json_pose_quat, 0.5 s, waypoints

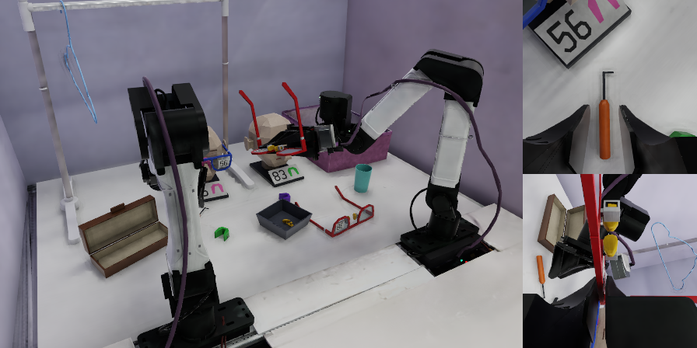R 249 38 221, -16 99 0, 33 6 94, 4. L 354 189 61, 54 -60 -59, -73 -68 3, 29. Camera -466 417 610, 78 -39 -49, -45 -89 1
{"right": {"position": [0.249, 0.038, 0.221], "rotation": [0.176, -0.062, -0.706, -0.683], "gripper": 0.004}, "left": {"position": [0.354, 0.189, 0.061], "rotation": [0.193, 0.819, -0.350, 0.411], "gripper": 0.029}}

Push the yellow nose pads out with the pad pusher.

{"right": {"rotation": [0.177, -0.063, -0.706, -0.683], "gripper": 0.000}, "left": {"position": [0.356, 0.190, 0.018], "rotation": [0.188, 0.820, -0.348, 0.413], "gripper": 0.030}}
